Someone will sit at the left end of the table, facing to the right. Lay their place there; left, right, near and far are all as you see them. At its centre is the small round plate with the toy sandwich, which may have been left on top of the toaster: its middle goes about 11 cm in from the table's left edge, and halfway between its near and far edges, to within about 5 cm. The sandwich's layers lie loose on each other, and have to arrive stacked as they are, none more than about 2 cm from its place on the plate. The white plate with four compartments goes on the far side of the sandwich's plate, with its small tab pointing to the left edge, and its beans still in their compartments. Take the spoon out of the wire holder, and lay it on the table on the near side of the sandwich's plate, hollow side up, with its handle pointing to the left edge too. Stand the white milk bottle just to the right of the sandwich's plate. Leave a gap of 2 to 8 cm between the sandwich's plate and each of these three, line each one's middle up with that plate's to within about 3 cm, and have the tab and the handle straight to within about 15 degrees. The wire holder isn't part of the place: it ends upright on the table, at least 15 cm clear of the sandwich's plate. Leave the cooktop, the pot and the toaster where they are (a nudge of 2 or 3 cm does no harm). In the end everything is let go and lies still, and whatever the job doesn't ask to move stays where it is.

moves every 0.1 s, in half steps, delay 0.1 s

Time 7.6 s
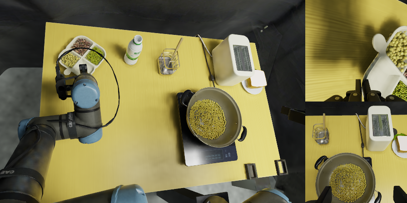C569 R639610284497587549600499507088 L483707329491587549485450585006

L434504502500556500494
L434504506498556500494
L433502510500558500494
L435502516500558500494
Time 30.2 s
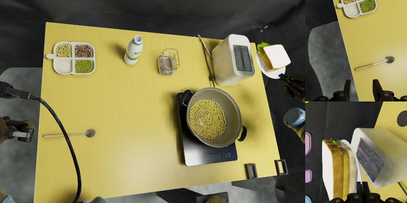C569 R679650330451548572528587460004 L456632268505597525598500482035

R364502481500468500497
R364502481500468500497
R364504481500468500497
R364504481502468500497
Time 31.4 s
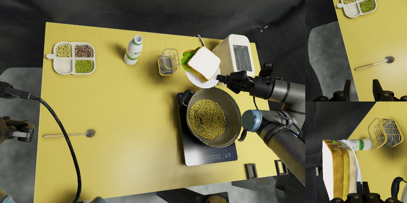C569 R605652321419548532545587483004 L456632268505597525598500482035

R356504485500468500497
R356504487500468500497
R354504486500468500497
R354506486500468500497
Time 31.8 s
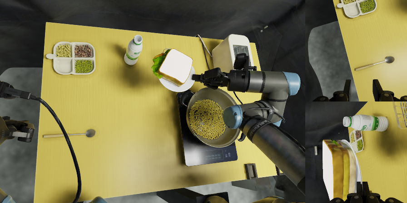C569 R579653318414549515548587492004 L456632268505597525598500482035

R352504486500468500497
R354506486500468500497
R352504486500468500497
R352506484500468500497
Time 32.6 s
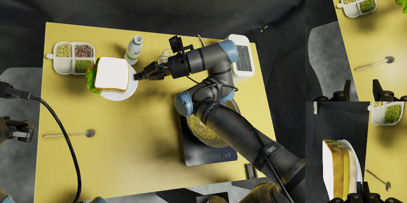C569 R526657313415548481547588511004 L456632268505597525598500482035

R374578486502478500497
R394604486500482500497
R406614487500486500497
R424628487500490500497
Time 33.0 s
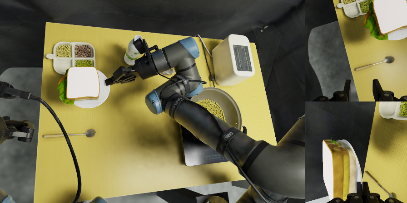C569 R504672311418548470545588517004 L456632268505597525598500482035

R431632488502492500497
R443622491502494500497
R449610491500494500497
R465580493500496498497
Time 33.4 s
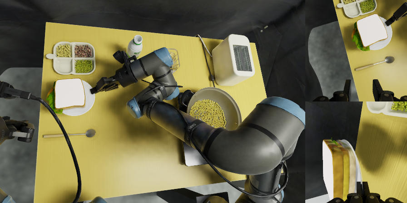C569 R492695309419549466545587519004 L456632268505597525598500482035

R476562496502496496497
R486540497504498496497
R490536499504498496497
R494528497503500494497
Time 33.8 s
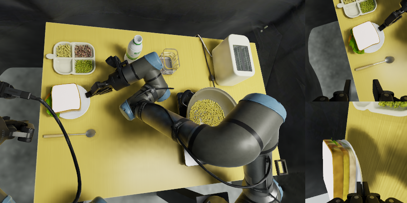C569 R488706309421551465546586521004 L456632268505597525598500482035

R496528498503500494497
R498526498503500494497
R498526498503500494497
R498514498
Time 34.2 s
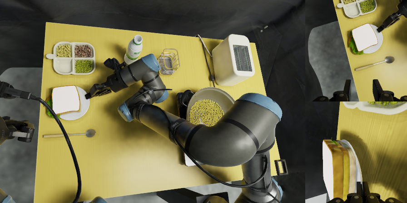C569 R488711308423554466550584523004 L456632268505597525598500482035

R498508498
hold
hold
hold
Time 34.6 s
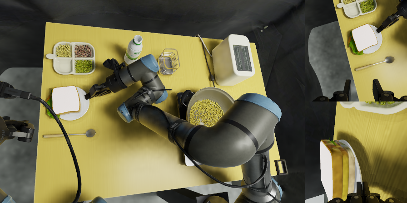C569 R488712308424556467551583523004 L456632268505597525598500482035

R500502498500498500516
R500502498500498500516
R500500500500500500516
hold
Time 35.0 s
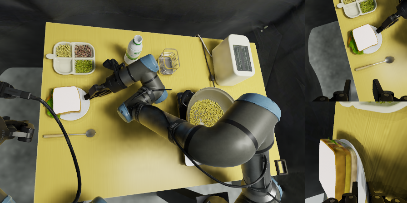C569 R488713308424556466551583523018 L456632268505597525598500482035

R513494507
R527490512
R536470515502500496500
R534454517503500494500
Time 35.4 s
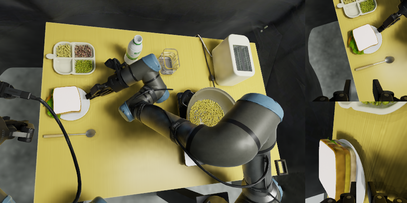C569 R490712309424556467551583523020 L456632268505597525598500482035

R527414514508500483500
R523386512512500475500
R522358516515500466500
R522356522517500464500
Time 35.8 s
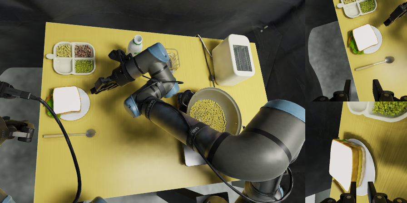C569 R495697312432567470561575527020 L456632268505597525598500482035

R532358541517502462500
R539364555516504460500
R549378576516506460500
R554386585518506458500
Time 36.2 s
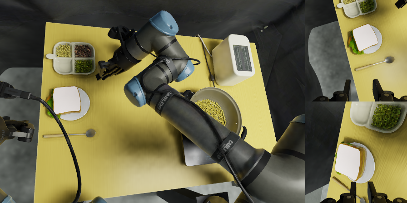C569 R501672319450584478577555533020 L456632268505597525598500482035

R565406598518506458500
R574418606516506458500
R587448612514506460500
R593462614515504462500
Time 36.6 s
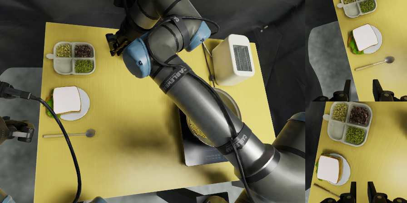C569 R511657334470595488588532534020 L456632268505597525598500482035

R597486613515504466500
R595494610513502469500
R572502584510502475500
R552500561506502483500
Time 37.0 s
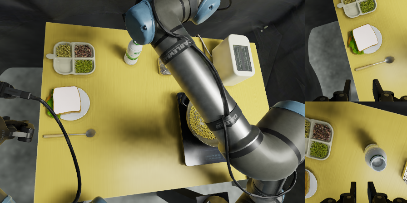C569 R529652357494600498594506534020 L456632268505597525598500482035

R525502528503502492500
R513500513
hold
hold
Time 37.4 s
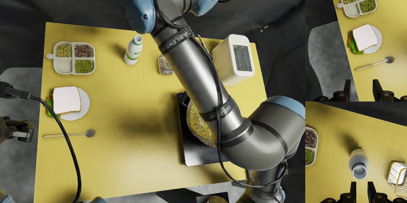C569 R534652362500600500594500533020 L456632268505597525598500482035

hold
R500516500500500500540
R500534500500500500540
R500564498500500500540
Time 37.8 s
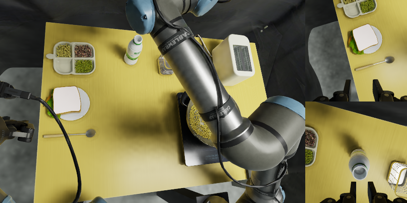C569 R534654362500600500594500533027 L456632268505597525598500482035

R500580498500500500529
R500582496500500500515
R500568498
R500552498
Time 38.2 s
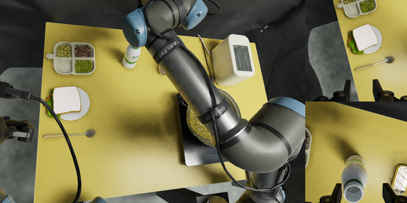C569 R534668362500600500594500533062 L456632268505597525598500482035

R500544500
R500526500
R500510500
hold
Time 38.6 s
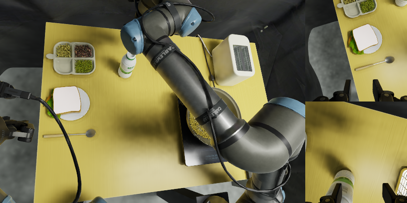C569 R534674362500600500594500533062 L456632268505597525598500482035

hold
R500484500
R500464500
R495422488
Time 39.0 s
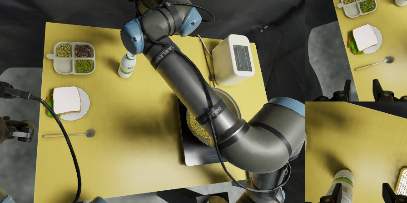C569 R534674362500600500594500533062 L456632268505597525598500482035

R492394475
R476396438
R465420409
R468454411
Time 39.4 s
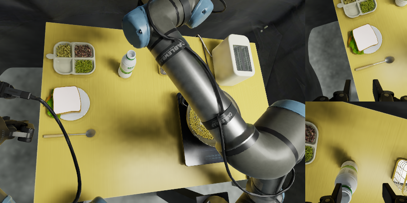C569 R532658355500600500594500533062 L456632268505597525598500482035

R476466438
R489484473
R495490488
R500496500
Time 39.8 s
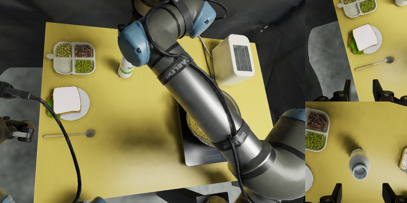C569 R528653344500600500594500533062 L456632268505597525598500482035

R500496500
R500496500
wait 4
R500516500
R502534500
